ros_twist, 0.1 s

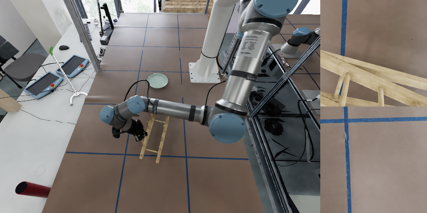R 422 -882 187, -6 -2 -100, -2 -100 3, 88. L 470 720 172, -46 -11 -88, 15 -99 4, 9. Camera 369 1106 1013, 2 -57 -82, -100 -3 0

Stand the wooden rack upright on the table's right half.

right_twist: {linear: {x: 0.000, y: 0.000, z: 0.000}, angular: {x: 0.00, y: 0.00, z: 0.00}}
right_gripper: {position: 0.088}
left_twist: {linear: {x: 0.000, y: 0.000, z: 0.000}, angular: {x: 0.00, y: 0.00, z: 0.00}}
left_gripper: {position: 0.000}
